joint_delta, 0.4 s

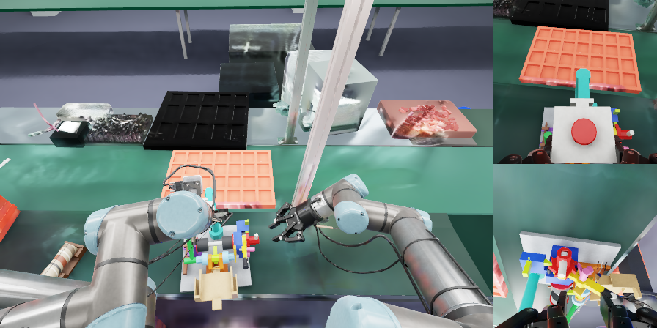R joints 79 -94 124 -95 -47 232, 375 -59 172, -16 73 -67, -96 -27 -6, 41. L joints 14 -129 117 -81 -60 -265, 314 147 350, 50 7 -86, 16 -99 1, 61. Camera -59 10 974, 68 4 -73, 5 -100 0

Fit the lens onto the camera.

R499514484504480535499 L506510511480504509459
